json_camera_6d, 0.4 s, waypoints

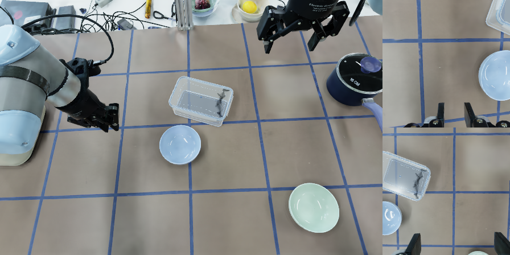R 204 -166 521, 3 37 93, 100 -6 -1, 88. L -216 -2 658, 24 41 88, 97 -13 -20, 26. Camera 793, -5 -42 -90
{"right": {"position": [0.204, -0.166, 0.521], "rotation": [-0.050, -0.926, 0.375, 0.998, -0.057, -0.009], "gripper": 0.088}, "left": {"position": [-0.216, -0.002, 0.658], "rotation": [-0.037, -0.902, 0.429, 0.971, -0.134, -0.198], "gripper": 0.026}}

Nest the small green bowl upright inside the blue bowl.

{"right": {"position": [0.204, -0.166, 0.521], "rotation": [-0.050, -0.926, 0.375, 0.998, -0.057, -0.009], "gripper": 0.088}, "left": {"position": [-0.228, -0.008, 0.646], "rotation": [-0.035, -0.904, 0.427, 0.971, -0.132, -0.200], "gripper": 0.026}}
